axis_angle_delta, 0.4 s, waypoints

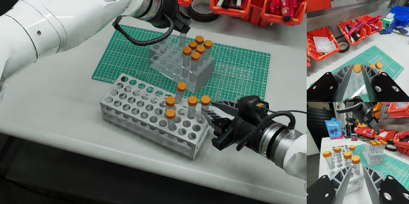R 501 -20 101, 56 75 -34, 80 -60 0, 26. L 707 77 157, 57 -45 -69, -64 -77 -2, 20. Camera 13 0 765, 58 13 -80, 21 -98 0

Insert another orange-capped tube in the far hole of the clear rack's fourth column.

right position: 0.6 0.9 -0.3; rotation: 0.41 0.90 0.16 0.2; gripper: 2.7
left position: -0.1 0.0 -2.7; rotation: 0.10 0.95 -0.28 0.3; gripper: 1.4
